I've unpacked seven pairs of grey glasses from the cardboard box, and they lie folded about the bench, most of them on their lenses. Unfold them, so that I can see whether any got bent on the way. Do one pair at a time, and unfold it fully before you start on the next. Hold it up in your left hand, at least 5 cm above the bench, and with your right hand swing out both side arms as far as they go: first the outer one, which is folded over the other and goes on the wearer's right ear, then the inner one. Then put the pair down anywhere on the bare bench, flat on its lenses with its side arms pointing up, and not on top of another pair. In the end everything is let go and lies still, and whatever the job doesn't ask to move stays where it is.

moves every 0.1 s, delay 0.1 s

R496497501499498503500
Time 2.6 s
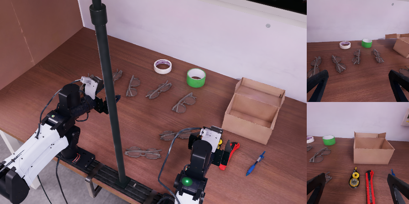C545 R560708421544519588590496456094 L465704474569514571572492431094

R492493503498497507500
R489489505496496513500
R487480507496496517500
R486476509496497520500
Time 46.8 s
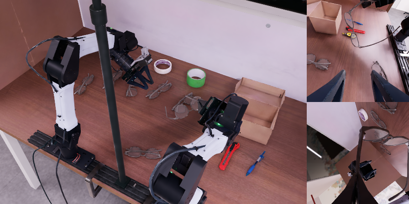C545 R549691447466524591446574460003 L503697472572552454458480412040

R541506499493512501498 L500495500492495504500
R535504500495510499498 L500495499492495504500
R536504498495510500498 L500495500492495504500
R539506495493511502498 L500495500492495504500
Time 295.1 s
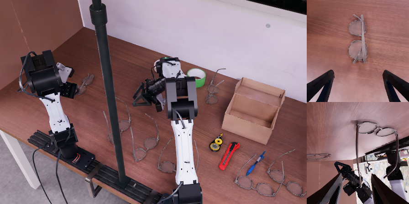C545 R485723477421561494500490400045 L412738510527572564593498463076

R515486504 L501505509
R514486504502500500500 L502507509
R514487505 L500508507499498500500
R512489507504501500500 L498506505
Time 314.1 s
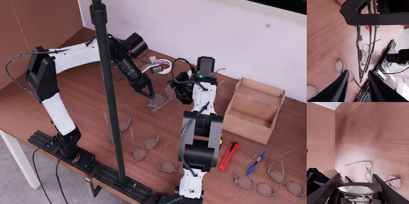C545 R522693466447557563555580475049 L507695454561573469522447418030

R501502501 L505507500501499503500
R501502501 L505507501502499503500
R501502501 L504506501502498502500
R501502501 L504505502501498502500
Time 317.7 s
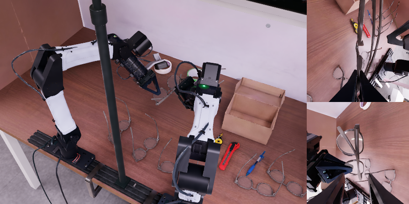C545 R525687455455555571556579474037 L512695459566569471529440426004

R492512499500502498500 L496504507490487505497
R494510499 L496502508492489504497
R495510500 L496503507494490504497
R494512500 L496503507495491504497
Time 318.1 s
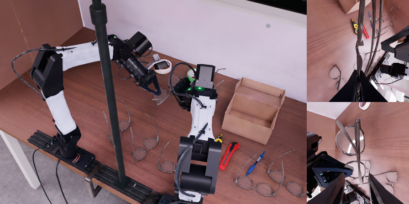C545 R524688456457555572555579473037 L512695459567568470533437430004

R493514500499499498500 L495503507495492504497
R493515501 L495503507495492504497
R494514500 L495502507495492503497
R496513498 L495503507496492504497
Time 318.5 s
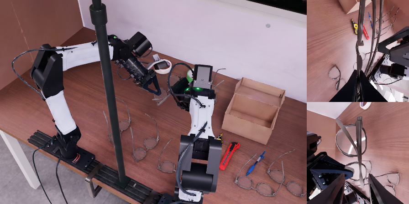C545 R522690457456555571555579473037 L512695459567568470533437430004

R497510497 L495503507496492504497
R497509497 L496502507496492504497
R497509497 L495502507496492504497
R497509497 L496502507496492504497
R497509497 L496502507496492504497
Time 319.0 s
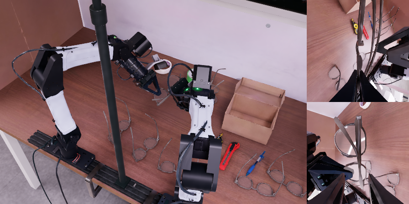C545 R522691457456555571555579473037 L512696459567568470533436430004

R498507497 L496502507496492504497
R499503498 L496502507496492504497
L496502507496492504497
R499498499 L496502507497493503497
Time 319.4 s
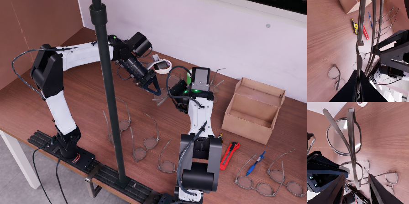C545 R521693457456556570556578472037 L512696459567568470535436432004

R499498499 L496502506498494503497
R499498499 L497502503499496502497
R500498499 L498501502
R499498499 L498501502
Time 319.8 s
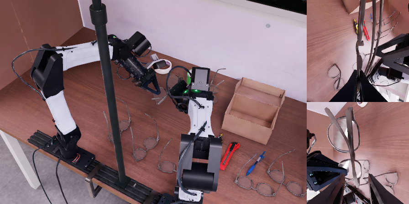C545 R521693457457557570556578472037 L512696460567568471538435435004

R499498499 L498501502
R500498499 L498501502
R500498499 L498501502
R500498499 L498500502
R500498499 L498500502
R500498499 L498500502
R500498499 L498500501
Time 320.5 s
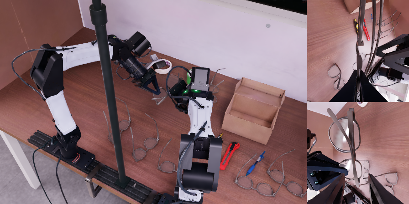C545 R521693457456556570556578472037 L511696460567569471540435435004

R500498499
R500498499
R500498499
hold
L499499501
L499498501
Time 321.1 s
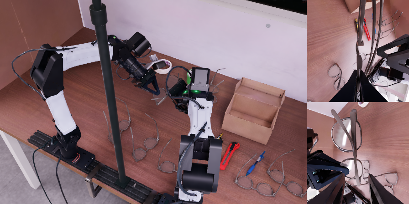C545 R521693456457556571557578473037 L511697460566569472540435436004

L499498501
L500498500
L500498500
L500498500
R499503502500499499500
R497505505501498498500 L500499500
R495508508501498498500
R493512509501497497500
R493516510499498498500
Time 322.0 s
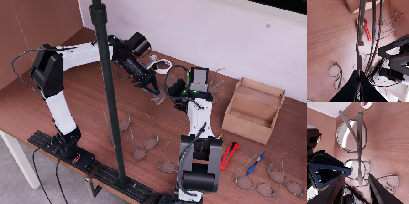C545 R520692458456554572559578478037 L511697461566569472541435436004

R493517509499498498500
R495514507
R497512505
R498509504497500500464
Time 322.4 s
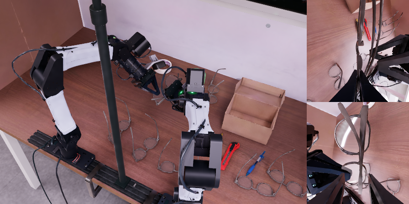C545 R518694460456553572561577480037 L511697461566569472541435436004

R499508504497500501464
R499507503497500501488
R498505503
R498505503498500501504
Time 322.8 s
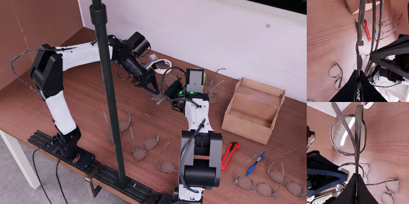C545 R518695460457554572561576479003 L511697461567569473541435436004

R497505503
R499501501501502501500 L504499500499499503497
R501496499504504500500 L507498500498497505497
R504493497508509498500 L509498501493492507497
